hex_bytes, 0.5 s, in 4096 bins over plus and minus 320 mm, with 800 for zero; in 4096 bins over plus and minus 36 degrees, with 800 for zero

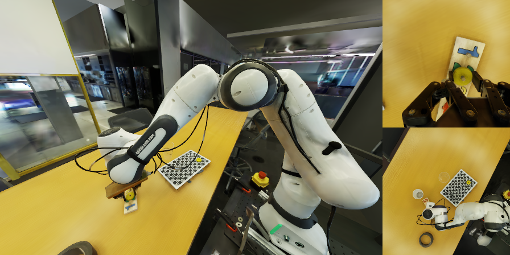R -279 531 345, 0 100 0, -79 0 -62, 37. Camera 556, 1 43 90, 100 -3 0

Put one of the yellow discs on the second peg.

8028017FD80580B7FF5D8
